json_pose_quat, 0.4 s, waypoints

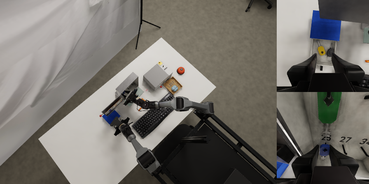R 552 87 115, 92 19 -35, 20 -98 0, 26. L 385 282 81, 35 5 -94, 14 -99 0, 42. Camera 189 252 1434, 21 -19 -96, -68 -73 -1
{"right": {"position": [0.552, 0.087, 0.115], "rotation": [0.056, -0.817, -0.083, -0.568], "gripper": 0.026}, "left": {"position": [0.385, 0.282, 0.081], "rotation": [0.011, -0.982, -0.071, -0.177], "gripper": 0.042}}

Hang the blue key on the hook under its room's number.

{"right": {"position": [0.554, 0.087, 0.114], "rotation": [0.056, -0.816, -0.084, -0.569], "gripper": 0.018}, "left": {"position": [0.394, 0.291, 0.074], "rotation": [0.033, -0.962, -0.225, -0.154], "gripper": 0.043}}
